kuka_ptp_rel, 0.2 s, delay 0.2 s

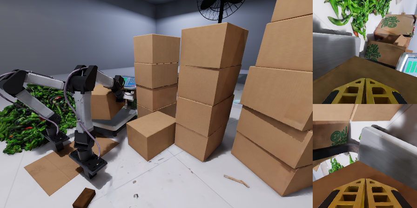R joints 20 100 73 -18 -2 86, 447 -6 262, 64 29 -71, -64 -32 -70, 0. L joints 0 62 36 -9 -20 -105, 332 244 281, 77 35 -53, 47 25 85, 0. Camera -238 -755 615, 78 50 -36, 54 -84 0

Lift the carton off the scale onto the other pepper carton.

R: PTP_REL {A1 -3.77, A2 -6.08, A3 -1.95, A4 -3.01, A5 -0.85, A6 1.00}
L: PTP_REL {A1 -6.11, A2 1.99, A3 4.57, A4 -1.52, A5 0.59, A6 -0.18}
